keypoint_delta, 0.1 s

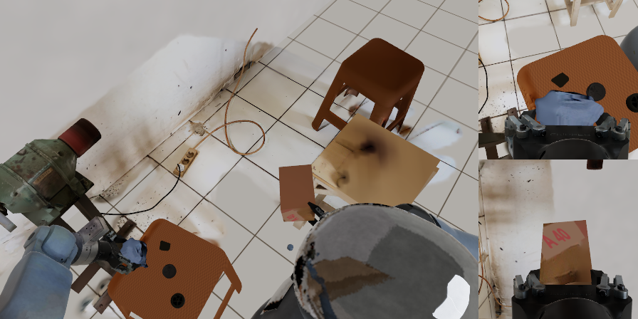R 210 1013 465, -65 1 76, -1 -100 0, 69. L -308 1022 327, 34 91 24, 59 0 -81, 87. Camera 1594, 0 84 54, 100 0 0

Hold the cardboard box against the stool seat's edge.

R484509505481459483482541483 L502498509500498505507498499
